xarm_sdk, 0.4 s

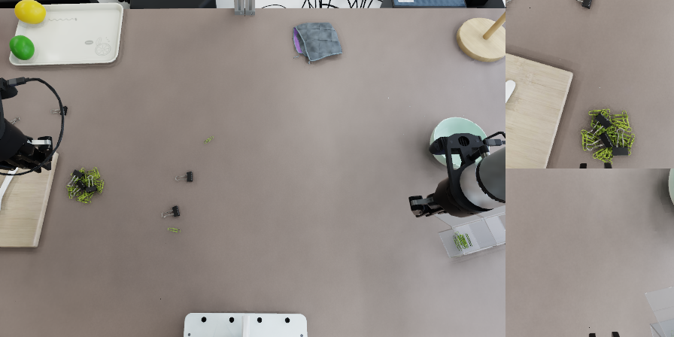R 326 -377 112, 0 0 -100, 3 -100 0, 18. L 422 427 143, 0 0 -100, 25 -97 0, 18. Camera 181 -11 785, 34 -1 -94, -1 -100 1
right.set_servo_cartesian([325.9, -377.1, 111.8, -179.9, 0.0, 2.0])
right.set_gripper_position(177)
left.set_servo_cartesian([421.9, 427.4, 143.3, -180.0, -0.2, 14.6])
left.set_gripper_position(176)

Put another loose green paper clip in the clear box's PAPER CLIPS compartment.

right.set_servo_cartesian([390.4, -220.6, 101.5, -180.2, -0.1, -14.7])
right.set_gripper_position(171)
left.set_servo_cartesian([422.0, 427.2, 143.2, -179.9, -0.1, 14.7])
left.set_gripper_position(170)
